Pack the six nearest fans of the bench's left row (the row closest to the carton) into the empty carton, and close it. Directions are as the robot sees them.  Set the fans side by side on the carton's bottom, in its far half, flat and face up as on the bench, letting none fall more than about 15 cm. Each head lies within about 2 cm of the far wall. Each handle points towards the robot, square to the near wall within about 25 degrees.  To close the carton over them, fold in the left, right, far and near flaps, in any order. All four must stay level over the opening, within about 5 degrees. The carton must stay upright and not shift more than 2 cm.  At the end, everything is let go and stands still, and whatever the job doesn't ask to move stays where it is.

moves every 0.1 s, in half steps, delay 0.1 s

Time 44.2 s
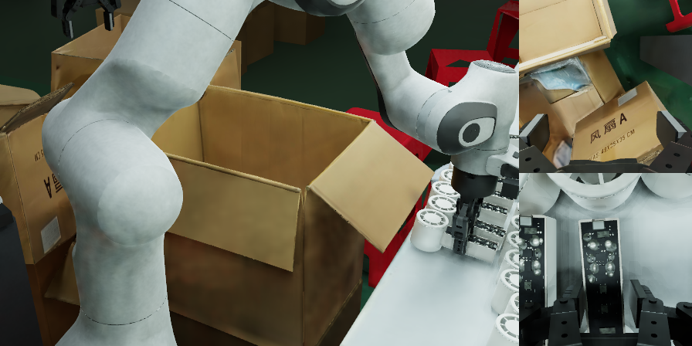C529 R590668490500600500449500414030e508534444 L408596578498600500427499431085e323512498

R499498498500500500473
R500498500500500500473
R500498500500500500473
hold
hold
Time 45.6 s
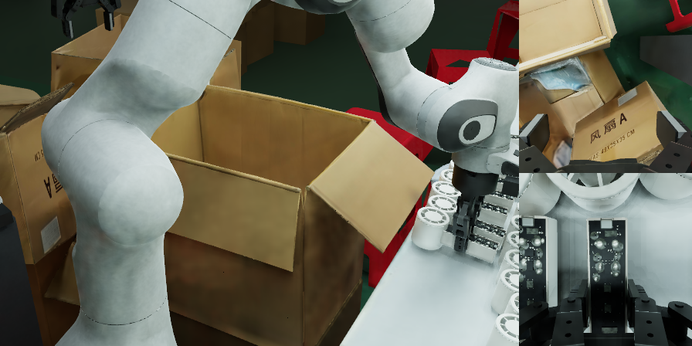C529 R590663489500600500448500414026e506531443 L408596578498600500427499431085e323512498

R490386501500502500490
R471400523500516500490
R453420544498528501490
R437440563498532501490
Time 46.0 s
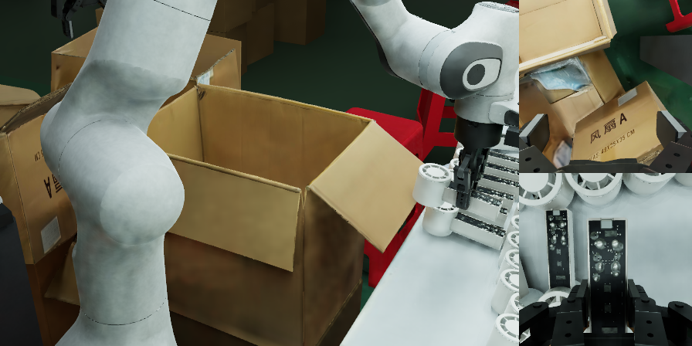C529 R585641494500600501440500420026e496521439 L408596578498600500427499431085e323512498

R437440563498532501490
R459452537499524498490
R473470523499516498490
R492494507499508498490
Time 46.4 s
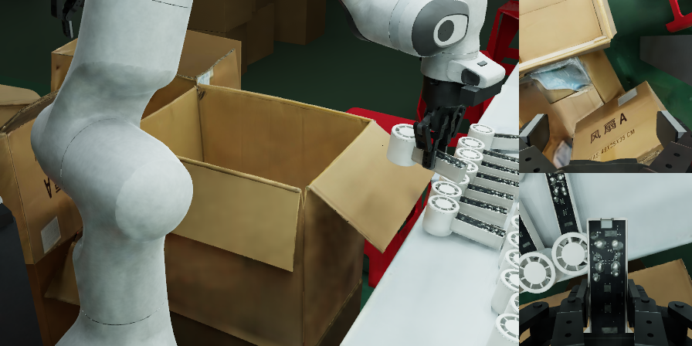C529 R576631504500600501427500432026e489517440 L408596578498600500427499431085e323512498

hold
R505502496
R505500496
hold
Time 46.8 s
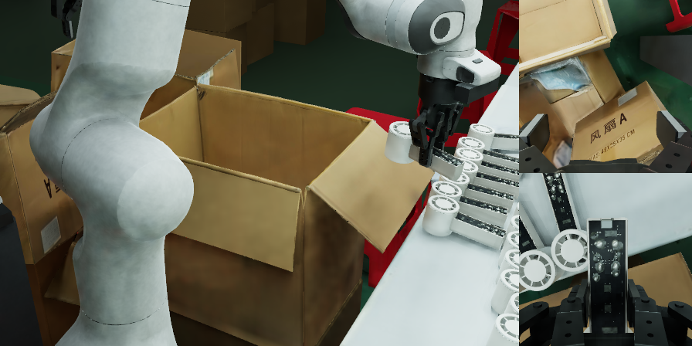C529 R575631504500600500426500433026e488517440 L408596578498600500427499431085e323512498

hold
hold
R479502521500514500490
R456502542500526500490
R448500549500524500490
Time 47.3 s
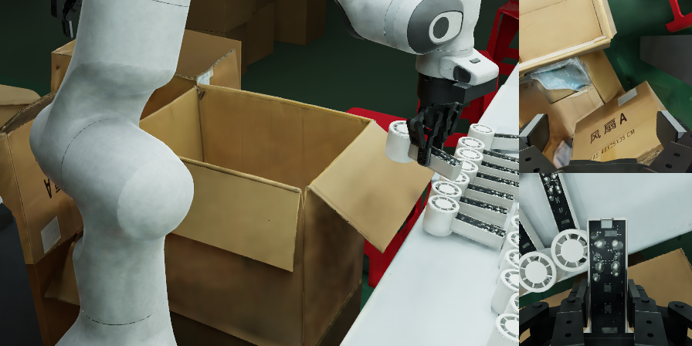C529 R573631506500600500421500439026e488517440 L408596578498600500427499431085e323512498

R451498544500524500490
R457496538500528500490
R459500537500526500490
R453498544500526500490
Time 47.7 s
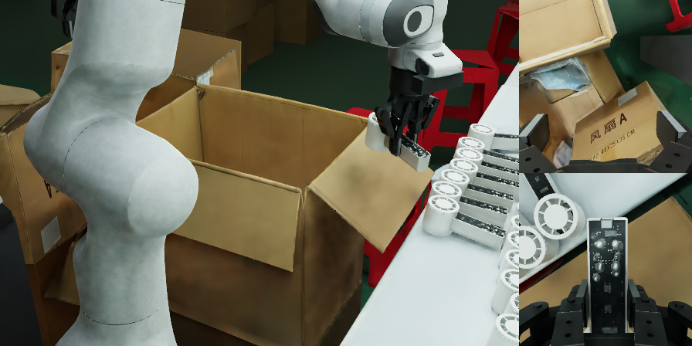C529 R561631518500600500410500457026e484516443 L408596578498600500427499431085e323512498

R454498541500528500490
R459498537500524500490
R454500541498524501490
R454500541498530501490
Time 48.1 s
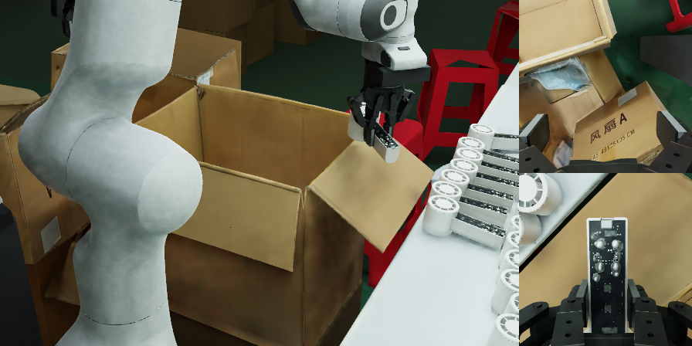C529 R553631525500600500404500473026e482516445 L408596578498600500427499431085e323512498

R459498537500524500490
R458498542500524500490
R458500542500530500490
R460500539500524500490
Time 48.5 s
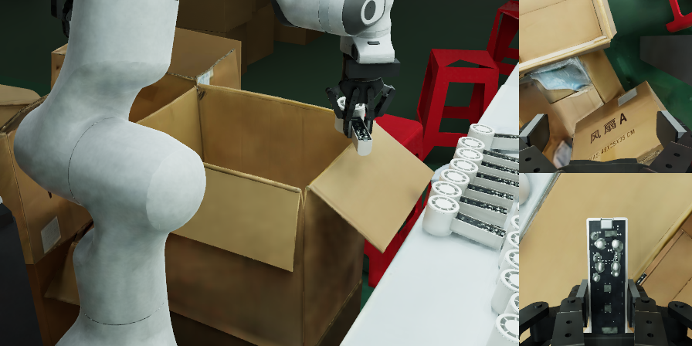C529 R544631533500600500400500493026e479516448 L408596578498600500427499431085e323512498

R454502543500524500490
R458502542500528500490
R460502541500524500490
R457512544498524501490
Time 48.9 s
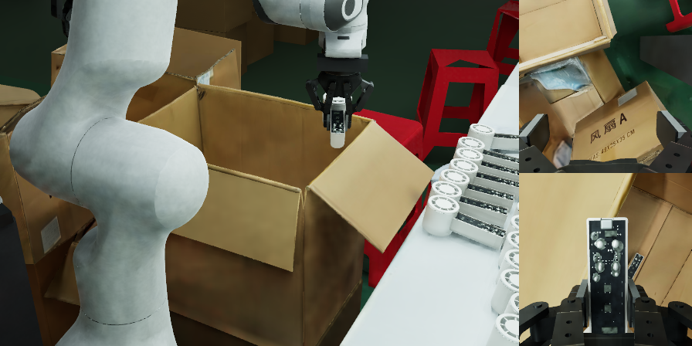C529 R535631542500600501401500512026e477517451 L408596578498600500427499431085e323512498

R458520542498526501490
R458524546500524500490
R459534544500520500490
R466542540500518500490
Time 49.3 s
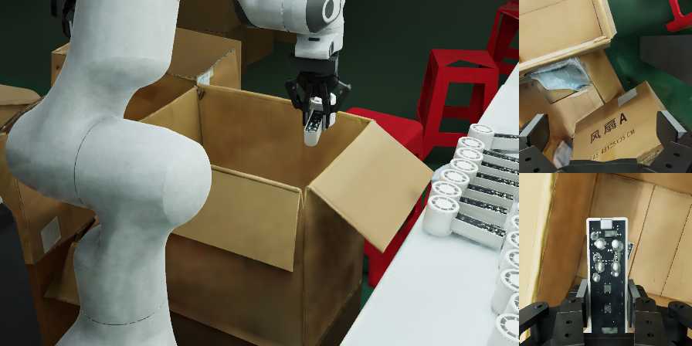C529 R526636551500600500404500529026e476521457 L408596578498600500427499431085e323512498

R470550538500516500490
R473556535502512499490
R475558528502508499490
R484560524502508499490
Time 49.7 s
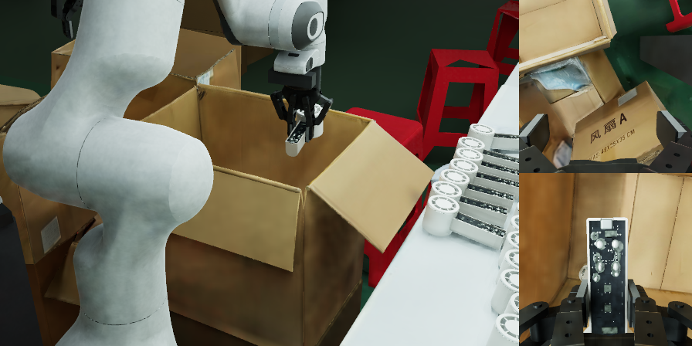C529 R518648559500600500408500539026e475527465 L408596578498600500427499431085e323512498

R486564523500506500490
R485564526
R486564523500504500490
R488566522
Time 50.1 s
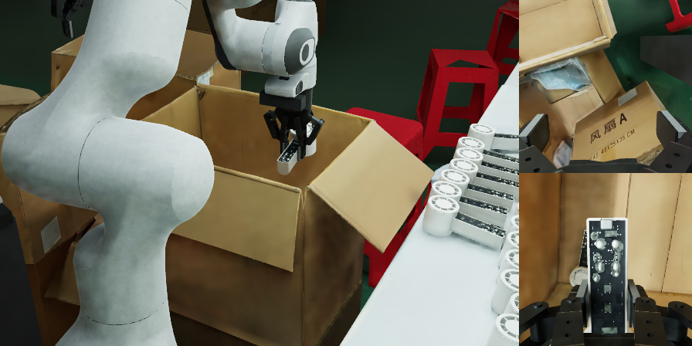C529 R515662564500600500409500542026e476535472 L408596578498600500427499431085e323512498

R487566521502504499490
R486564523
R486564523502504499490
R486564523
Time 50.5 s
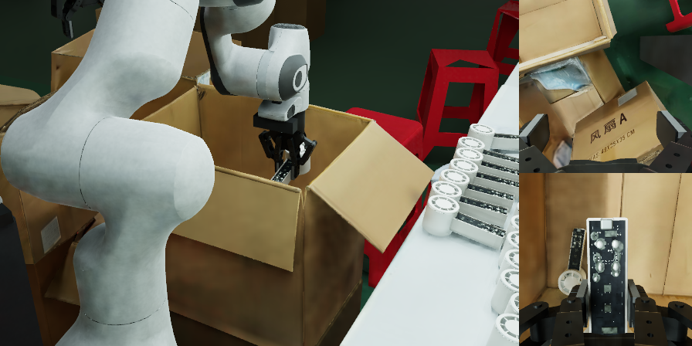C529 R512676567501600501411500545026e477544478 L408596578498600500427499431085e323512498

R488566522500504500490
R488566522
R488566522502504499490
R486564523
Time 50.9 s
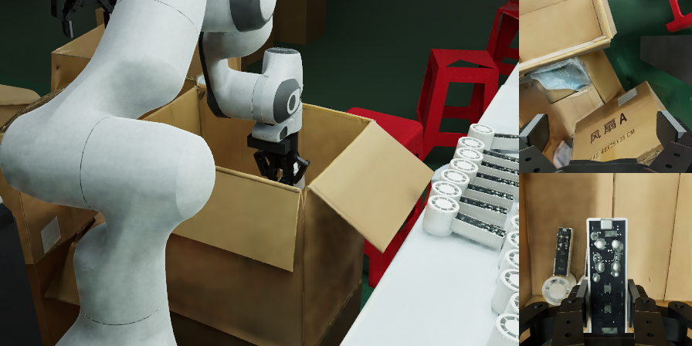C529 R510688571501600501412500547026e476553483 L408596578498600500427499431085e323512498

R485566521502504499490
R486564523
R489564524499504498490
R490566522
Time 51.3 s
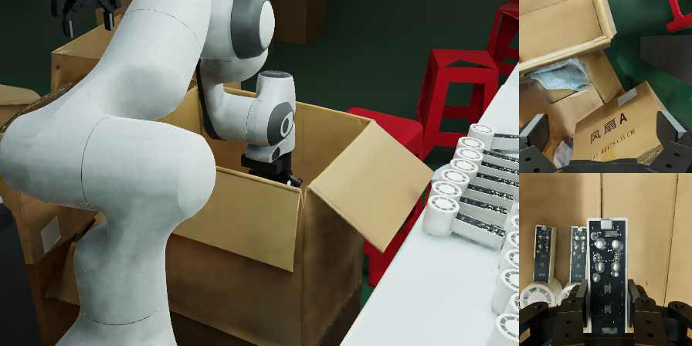C529 R506702575501600502413500549026e476566488 L408596578498600500427499431085e323512498

R492568521500502500490
R493568519502502499490
R501568516
R501566516
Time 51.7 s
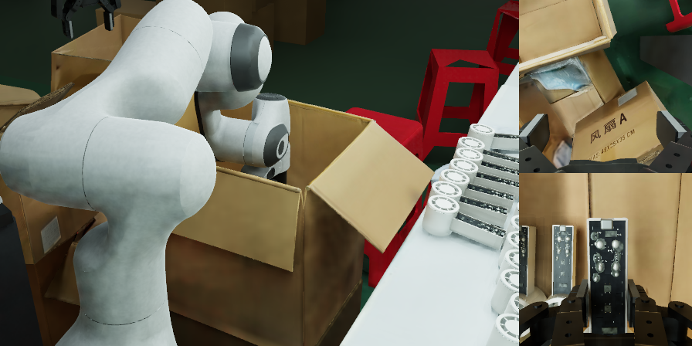C529 R505716578501600502414500550026e475580490 L408596578498600500427499431085e323512498

R504560513
R505540509
R505530509
R504526507
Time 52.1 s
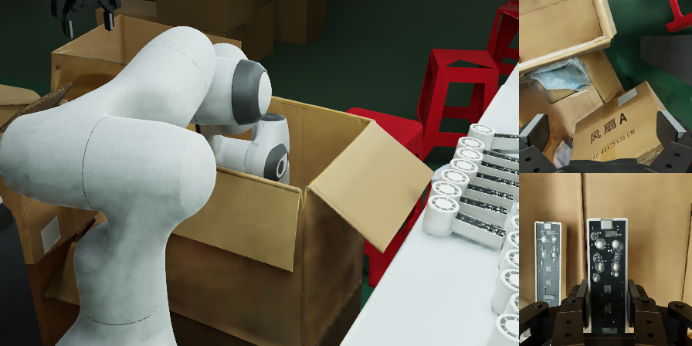C529 R505727580502600503414500550026e475593490 L408596578498600500427499431085e323512498

R504528505
R503526503
R503516503e489532497
R501508504
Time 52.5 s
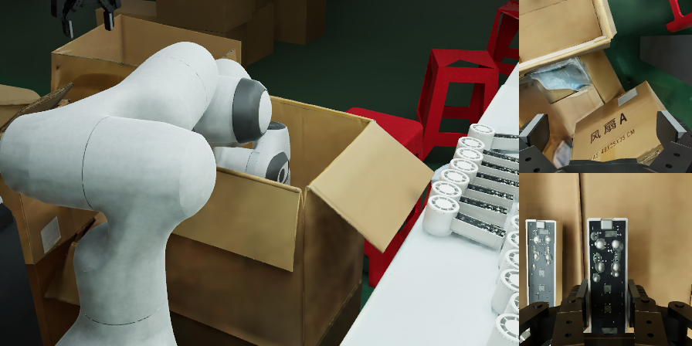C529 R505733581502600503414500551026e475600489 L408596578498600500427499431085e323512498

R499508504
R499512502
R504514501
R504512501
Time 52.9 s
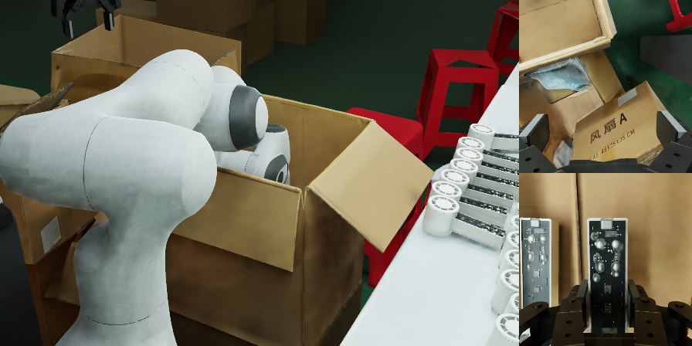C529 R505735581502600503414500551026e474604489 L408596578498600500427499431085e323512498

R501506504
R501504504
hold
hold
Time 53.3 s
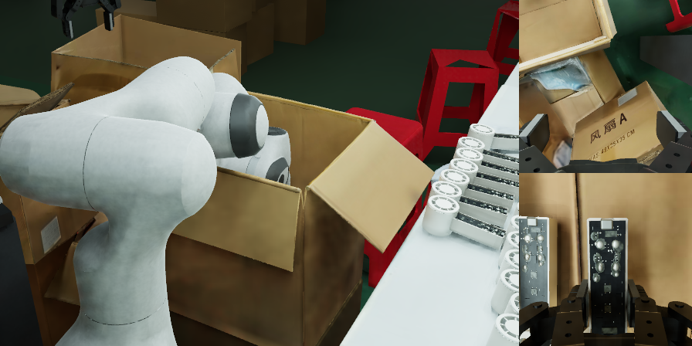C529 R506736581501600503414500551026e474607488 L408596578498600500427499431085e323512498

R502500499500502500514
R500498500500502500512
R500500500498500501512
R499500498498500501505
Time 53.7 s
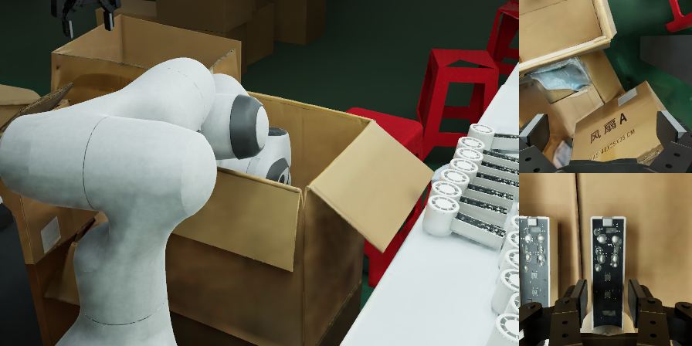C529 R506736581501600503414500551036e474607488 L408596578498600500427499431085e323512498

hold
hold
hold
hold
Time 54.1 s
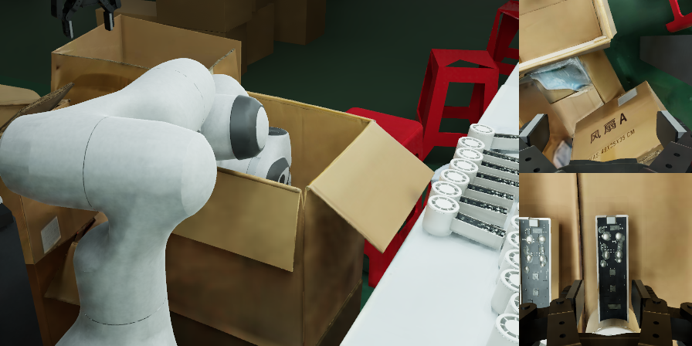C529 R506736581501600502414500551038e474607488 L408596578498600500427499431085e323512498

hold
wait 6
R502452493500498500500
R504404484500496500500
R511370474500492500500
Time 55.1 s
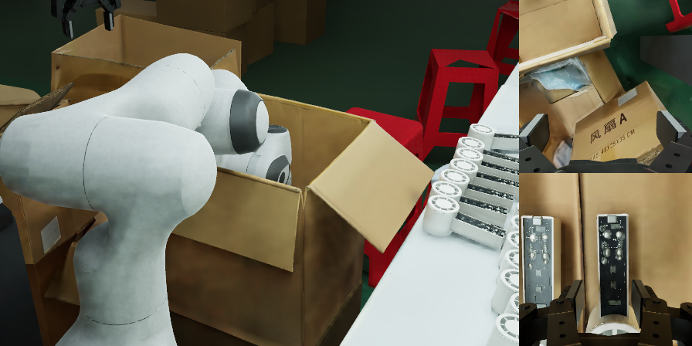C529 R506731581502600502414500551038e474601488 L408596578498600500427499431085e323512498

R517378466498490501500
R523400464500490500500
R523398466500490500500
R520386469498488501500
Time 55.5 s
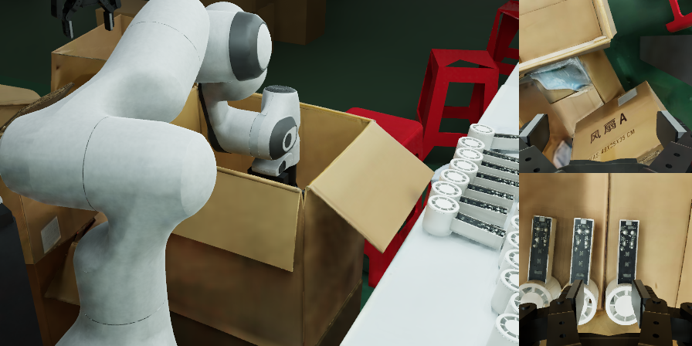C529 R512704575502600502410501544038e475569488 L408596578498600500427499431085e323512498

R518386470499488502500
R522390468499490502500
R524394468500490500500
R519390467498488501500
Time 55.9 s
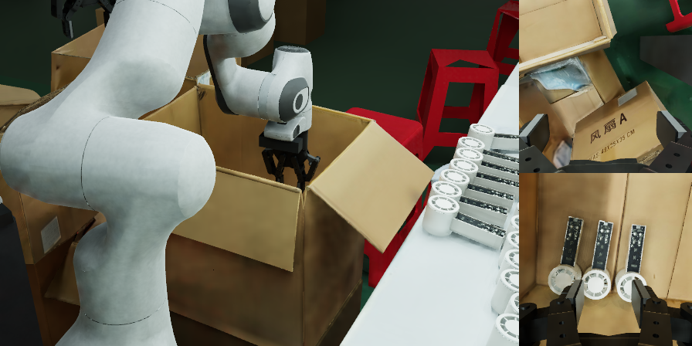C529 R517680569501600501407500538038e476549481 L408596578498600500427499431085e323512498

R518390470498488501500
R522390468498488501500
R524392470500488500500
R527396465498486501500
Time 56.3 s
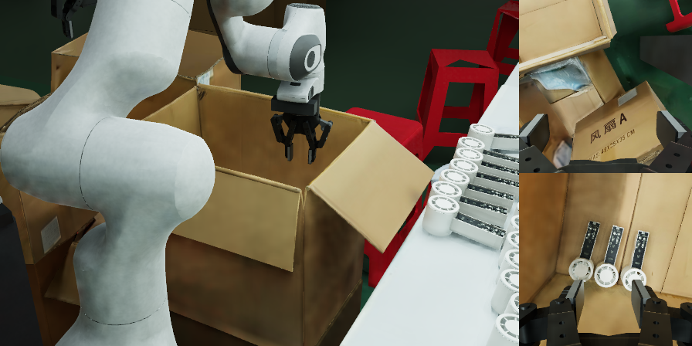C529 R521659565500600501405500531038e476536473 L408596578498600500427499431085e323512498

R532398461498484501500
R550416451498478501500
R562432442500470500500
R562466444500470500500
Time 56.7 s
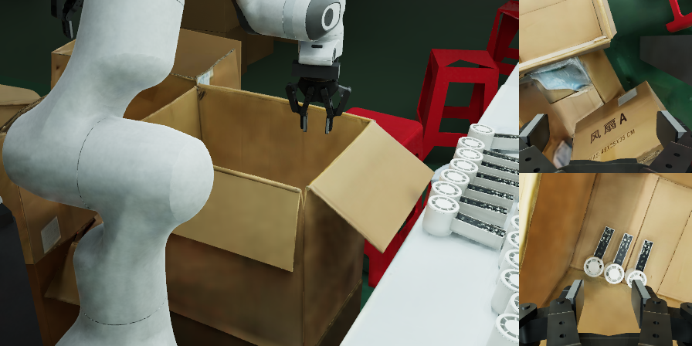C529 R532637554500600500401500514038e477525462 L408596578498600500427499431085e323512498

R555486452500472500500
R547496461499472498500
R550496458499474498500
R553494455500474500500
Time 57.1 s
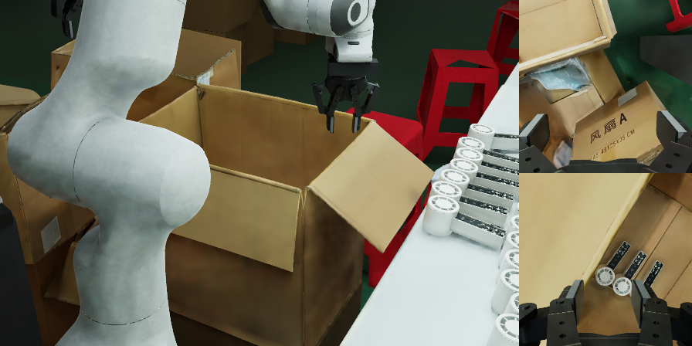C529 R542635546500600500400500497038e480522457 L408596578498600500427499431085e323512498

R551496455500472500500
R550500458500472500500
R550500458500472500500
R554500457500474500500
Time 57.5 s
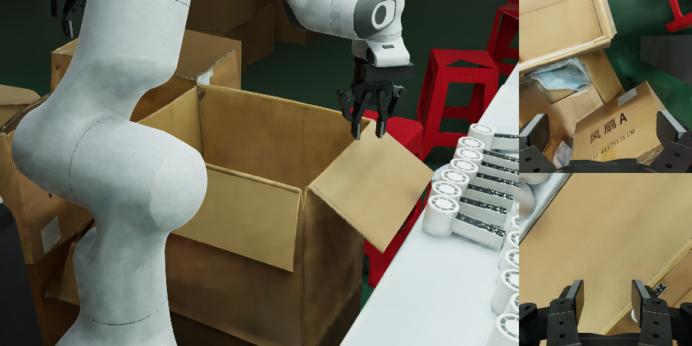C529 R553635537500600500403500477038e484522454 L408596578498600500427499431085e323512498

R554502457500474500500
R554504459500472500500
R553506461500472500500
R555506460500474500500
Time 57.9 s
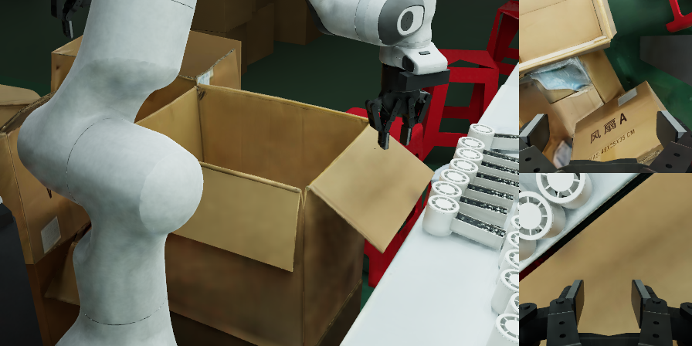C529 R566635526500600500410500457038e488522451 L408596578498600500427499431085e323512498

R554506459500472500500
R552506459500472500500
R554510459500474500500
R555510460500474500500
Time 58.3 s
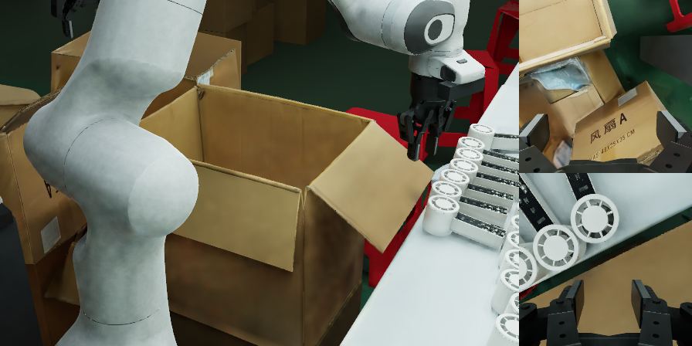C529 R576636518500600500419500442038e493524449 L408596578498600500427499431085e323512498

R555510460500472500500
R553510461500474500500
R546508465500476500500
R538508472500480500500
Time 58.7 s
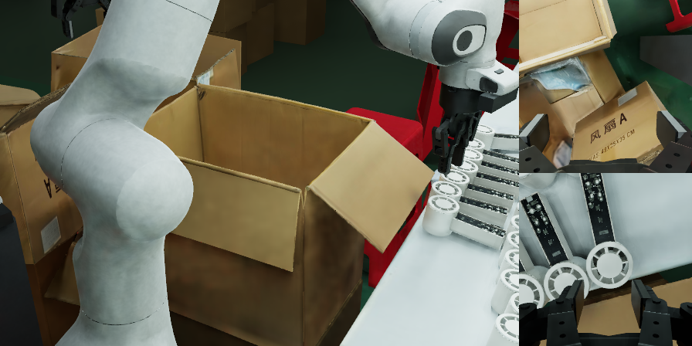C529 R587638509500600500431500428038e498526447 L408596578498600500427499431085e323512498

R530506481500484500500
R521504487500488500500
R517504488500490500500
R516502489500492500500
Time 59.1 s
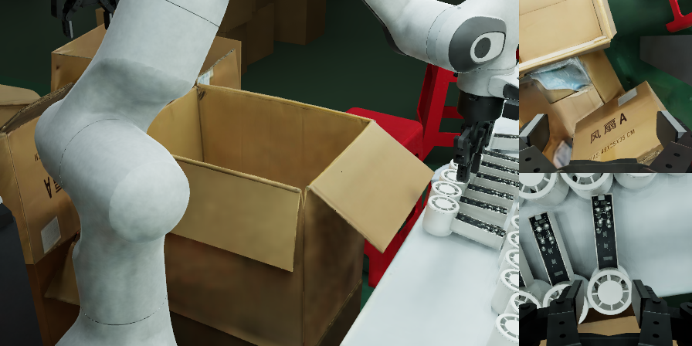C529 R593639505500600500439500421038e501528445 L408596578498600500427499431085e323512498

R514502490500492500500
R512504492500492500500
R510504493498494501500
R512504492498494499500
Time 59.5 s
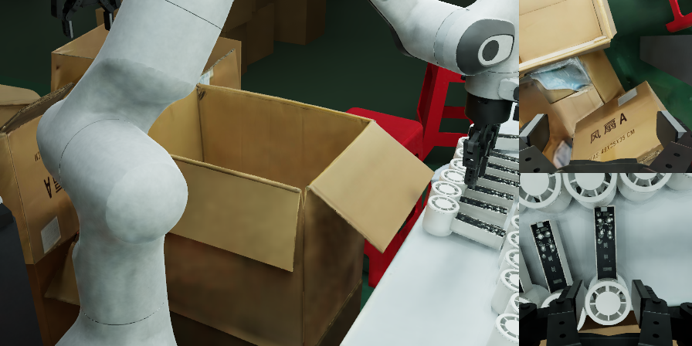C529 R596640503500600500442500418038e503529445 L408596578498600500427499431085e323512498

R513502494499494498500
R509502495
R504502499
hold
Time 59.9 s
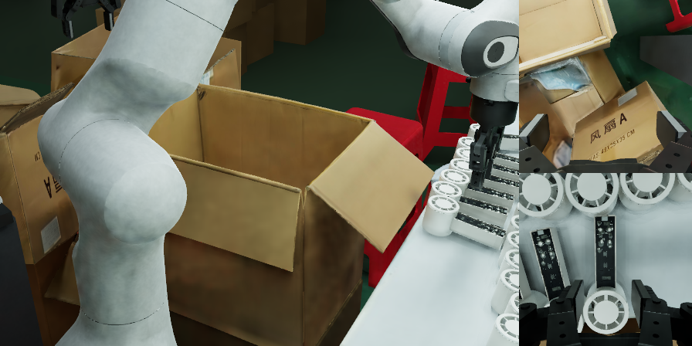C529 R598640501500600500444500417038e504530445 L408596578498600500427499431085e323512498

hold
hold
hold
hold
hold
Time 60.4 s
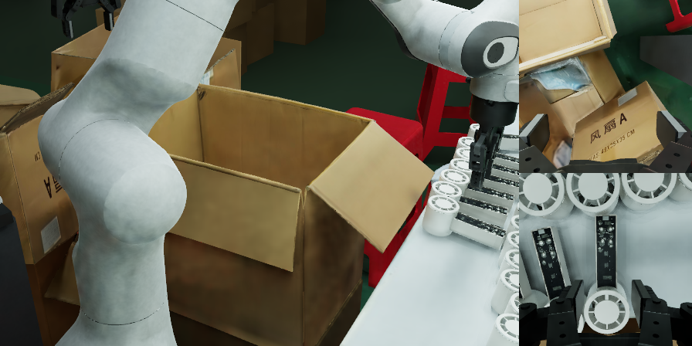C529 R598640502500600500445500417038e504530445 L408596578498600500427499431085e323512498

hold
R507528496
R514558492
R517578488
R513572494
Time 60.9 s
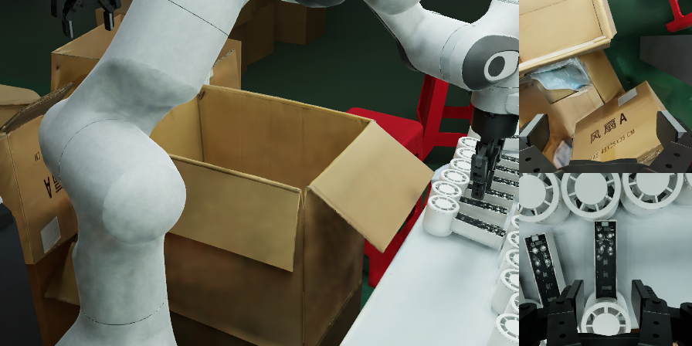C529 R600650500500600500445500417038e507533446 L408596578498600500427499431085e323512498

R506552500
R504542501
R504536499
R504528499
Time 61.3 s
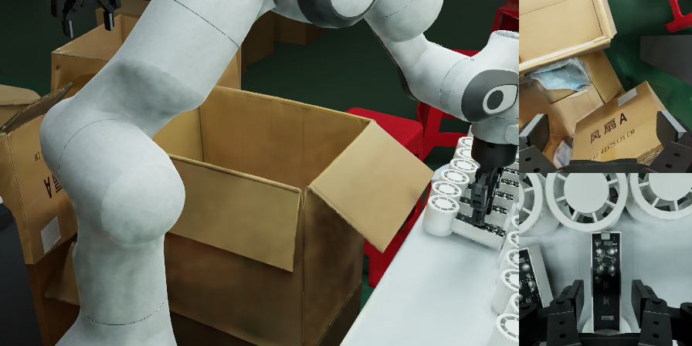C529 R601659499500600500445500417038e510539447 L408596578498600500427499431085e323512498

R501522502
R501518502
R501516502
R501514502
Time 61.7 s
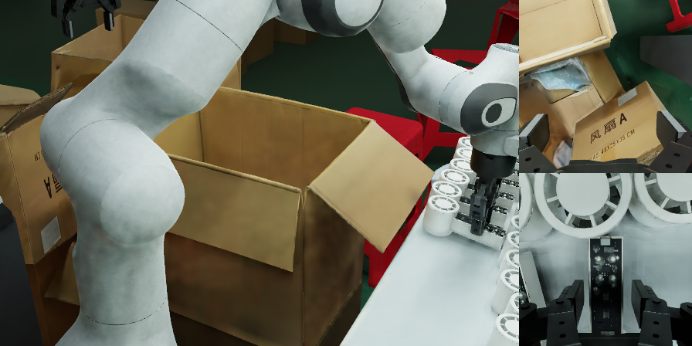C529 R601664499500600500445500417038e512541448 L408596578498600500427499431085e323512498

R501512502
R500514500
R500514500
R500508500
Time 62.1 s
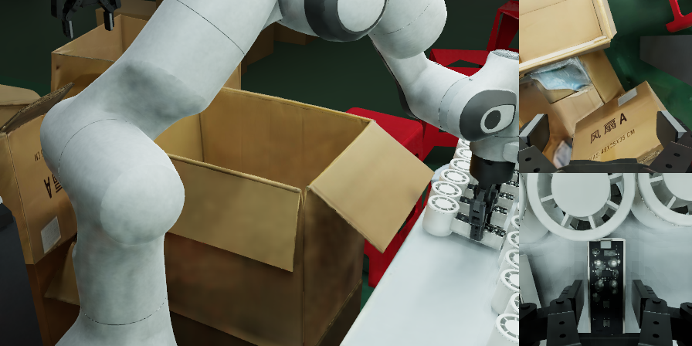C529 R601667499500600500445500417038e513543449 L408596578498600500427499431085e323512498

hold
hold
R498498501501500502461
R498500501501500502461
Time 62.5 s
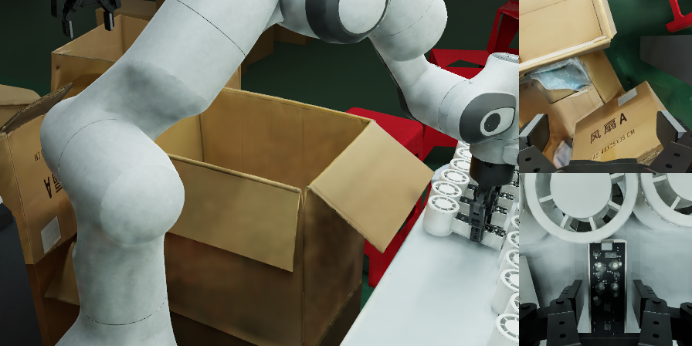C529 R601668499500600500445500417037e513543449 L408596578498600500427499431085e323512498

R500500500500500500465
R500500500500500500473
R500500500500500500474
R500500500500500500474
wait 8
R500472500
R499446498
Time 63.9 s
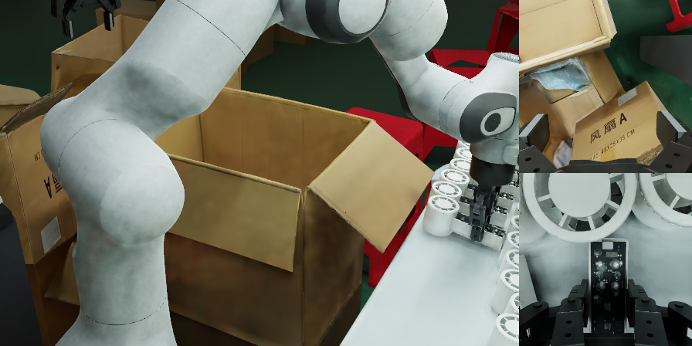C529 R601667499500600500445500417026e513542448 L408596578498600500427499431085e323512498

R493404498
R489384497
R465396517498514501490
R445416538498528501490
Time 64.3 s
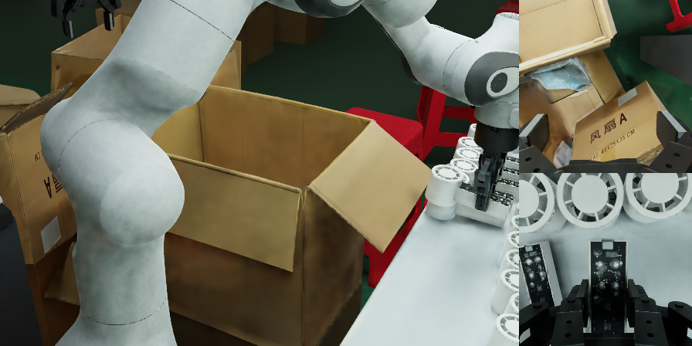C529 R599645500500600501441500419026e506532446 L408596578498600500427499431085e323512498

R426438554498532501490
R429440549500534500490
R450452530500526500490
R468468518500516500490
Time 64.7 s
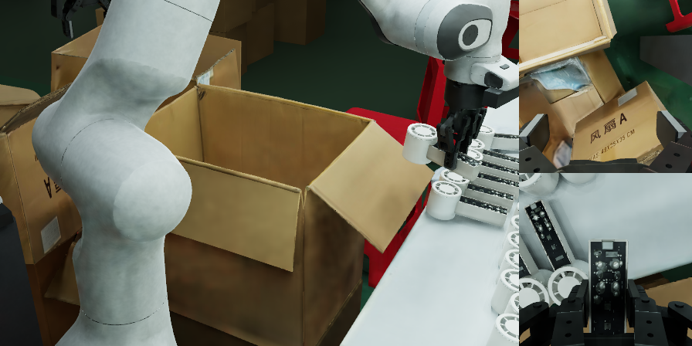C529 R586634510500600501426500432026e498525446 L408596578498600500427499431085e323512498

R487492506498508501490
hold
R503498495
R503498497
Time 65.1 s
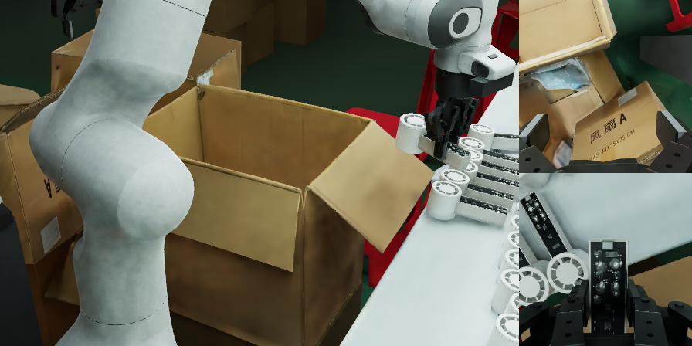C529 R584631512499600500423500436026e495523446 L408596578498600500427499431085e323512498

hold
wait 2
R476500518500512500490
R450500536500522500490
R432498545499526498490
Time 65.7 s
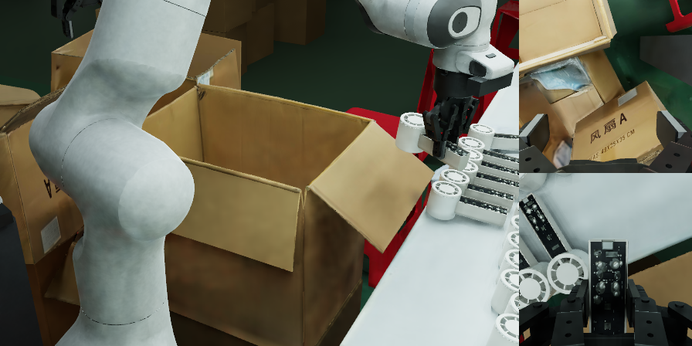C529 R581631514499600500419499441026e494523446 L408596578498600500427499431085e323512498

R437498542501526498490
R447500533500526500490
R450502534500526500490
R443500540500526500490
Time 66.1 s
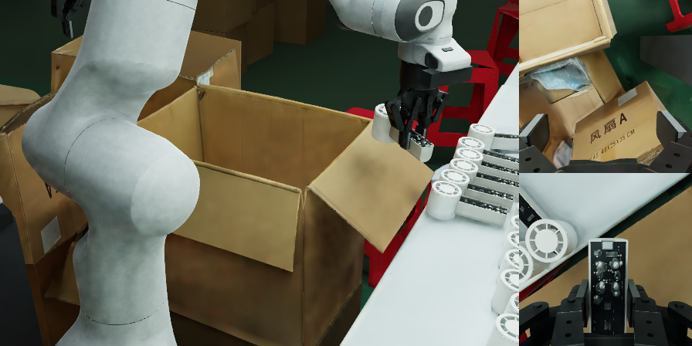C529 R569631522500600500409500458026e488520448 L408596578498600500427499431085e323512498

R441498539502528499490
R444500536502526499490
R448500535500526500490
R445500538500528500490
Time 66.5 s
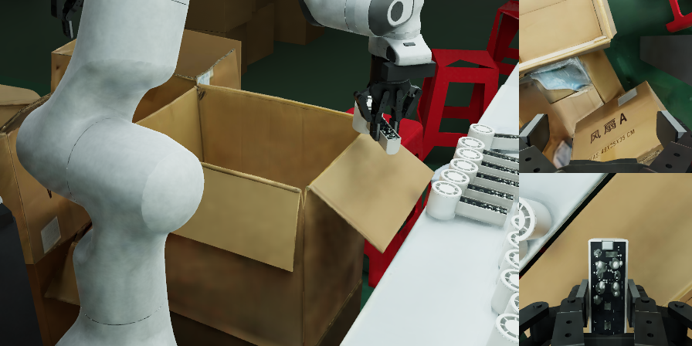C529 R557631531500600500403500476026e484519450 L408596578498600500427499431085e323512498

R445500538500526500490
R445500538500526500490
R446500537500528500490
R446500537502526499490
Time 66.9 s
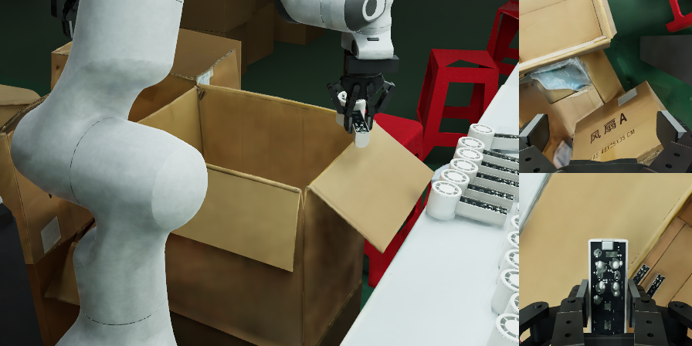C529 R545631539500600500400499496026e480519452 L408596578498600500427499431085e323512498

R445504538502524499490
R445508538500524500490
R445510538500526500490
R448520541500522500490
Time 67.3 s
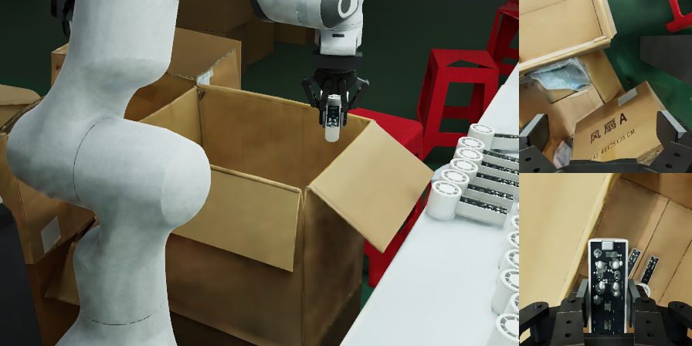C529 R533632547500600500401500514026e476519454 L408596578498600500427499431085e323512498

R451528540502520499490
R453534539502520499490
R457540536502516499490
R458546535500512500490
